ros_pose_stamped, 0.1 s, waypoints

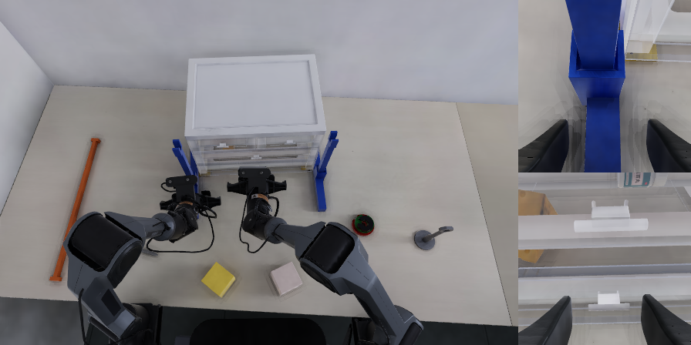R 417 24 46, 87 8 -49, 8 -100 -1, 48. L 343 199 21, 62 7 -78, 13 -99 2, 54. Camera 10 -6 937, 41 2 -91, 5 -100 0
right_pose: {position: {x: 0.4167, y: 0.0237, z: 0.0459}, orientation: {x: -0.863, y: -0.032, z: -0.503, w: 0.026}}
right_gripper: {position: 0.0480}
left_pose: {position: {x: 0.3430, y: 0.1992, z: 0.0212}, orientation: {x: -0.941, y: -0.064, z: -0.333, w: 0.014}}
left_gripper: {position: 0.0538}

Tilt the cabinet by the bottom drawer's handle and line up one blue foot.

right_pose: {position: {x: 0.4187, y: 0.0242, z: 0.0412}, orientation: {x: -0.865, y: -0.039, z: -0.500, w: 0.025}}
right_gripper: {position: 0.0000}
left_pose: {position: {x: 0.3476, y: 0.2014, z: 0.0216}, orientation: {x: -0.937, y: -0.061, z: -0.343, w: 0.018}}
left_gripper: {position: 0.0550}
